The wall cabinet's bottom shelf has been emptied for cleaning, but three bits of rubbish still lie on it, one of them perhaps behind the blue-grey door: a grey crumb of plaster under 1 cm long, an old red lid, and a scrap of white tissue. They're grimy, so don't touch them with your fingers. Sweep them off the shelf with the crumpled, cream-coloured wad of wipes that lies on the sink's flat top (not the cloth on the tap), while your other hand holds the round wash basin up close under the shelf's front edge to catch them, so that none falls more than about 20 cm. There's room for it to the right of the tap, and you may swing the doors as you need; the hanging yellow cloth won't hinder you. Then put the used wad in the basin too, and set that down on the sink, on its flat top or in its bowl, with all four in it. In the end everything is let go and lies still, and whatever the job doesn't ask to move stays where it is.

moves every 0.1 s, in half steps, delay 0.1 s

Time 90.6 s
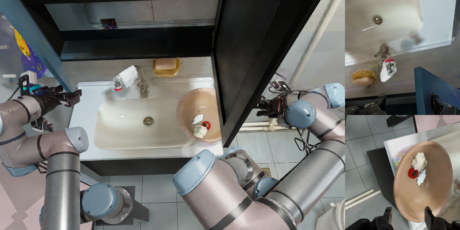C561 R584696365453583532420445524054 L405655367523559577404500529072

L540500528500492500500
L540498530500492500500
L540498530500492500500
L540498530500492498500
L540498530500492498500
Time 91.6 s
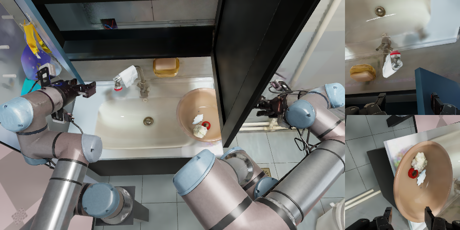C561 R584696365453583532420445524054 L416655376518559579402500522072

L535500537500492500500
L535500539500492500500
L535498539500492500500
L531498535500494500500
L529498537500494500500
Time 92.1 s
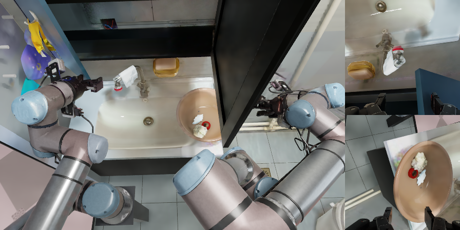C561 R584696365453583532420445524054 L421655381515559579402500518072

L529498539500494500500
L527498540500494500500
L526498542500492500500
L526498544500492500500
L526498544500492500500
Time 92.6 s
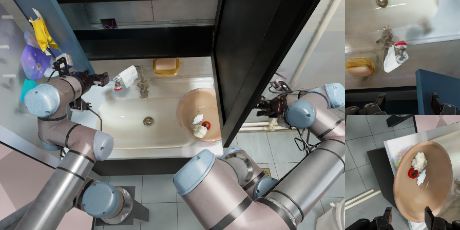C561 R584696365453583532420445524054 L425655386512559580401500515072

L526496544500492500500
L525498540500494500500
L522498542500494500500
L520498544500494500500
L520498546500494500500
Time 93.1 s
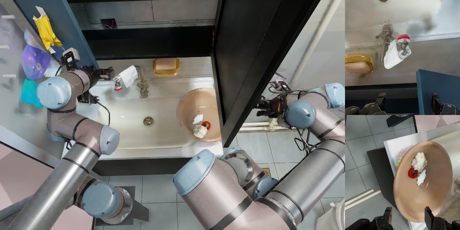C561 R584696365453583532420445524054 L429655393509559580401500512072

L520498548500494500500
L518498548500492500500
L518498548502492500500
L518498548502492500500
L516498546502494500500
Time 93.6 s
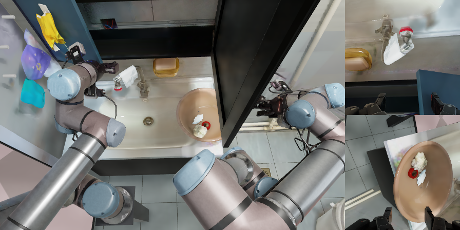C561 R584696365453583532420445524054 L432655399506559580400500508072

L514498545500494500500
L512498547500494500500
L512498549500494500500
L510498549500492500500
L510498551500492500500
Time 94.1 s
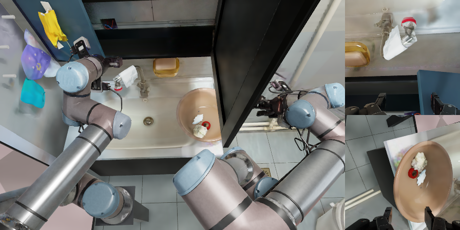C561 R584696365453583532420445524054 L434655406504559581400500505072

L510498551500492500500
L510498551500492500500
L508498545500494500500
L506498545500494500500
L506498545500494500500
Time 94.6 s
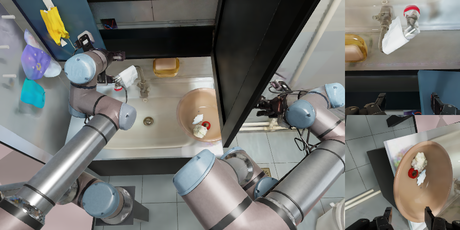C561 R584696365453583532420445524054 L435655413501559581400500501072

L504498547500492500500
L502498540500494500500
L501498530
L502498520
L501498512
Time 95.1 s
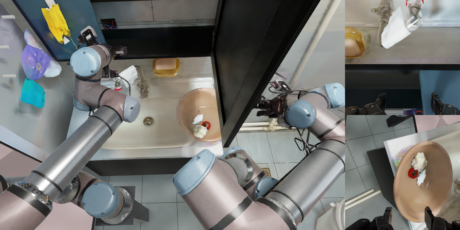C561 R584696365453583532420445524054 L436655419498559581400499498072

L501498506
L501490494
L500482482
L500460458
L502440434
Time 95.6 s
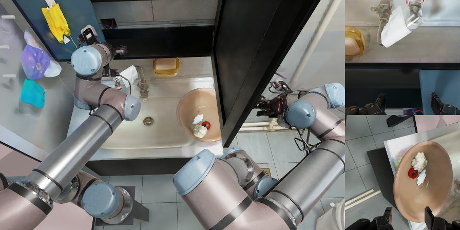C561 R584696365453583532420445524054 L436654419498559581400499498072

L501426416
L502418406
L502426414
L500438428
L500456450
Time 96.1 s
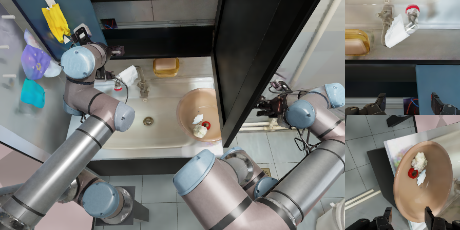C561 R584696365453583532420445524054 L436644408498559581400499498072

L501472470
L501484484
L501492492
L500496496
hold
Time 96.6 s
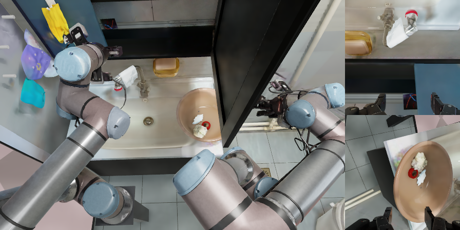C561 R584696365453583532420445524054 L436640403498559581400499498072

hold
hold
hold
hold
hold
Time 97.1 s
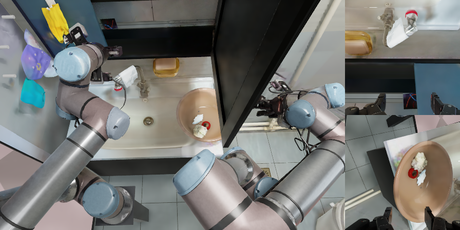C561 R584696365453583532420445524054 L436640402498559581400500498072

hold
hold
hold
hold
hold
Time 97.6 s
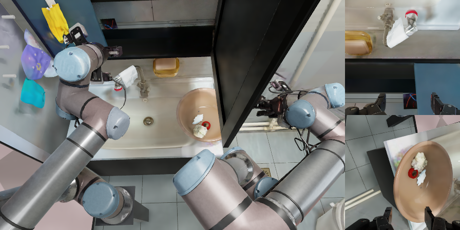C561 R584696365453583532420445524054 L436640402498559581400500498072

hold
hold
hold
hold
hold
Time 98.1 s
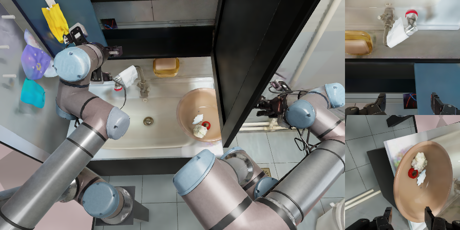C561 R584696365453583532420445524054 L436640402498559581400500498072

done
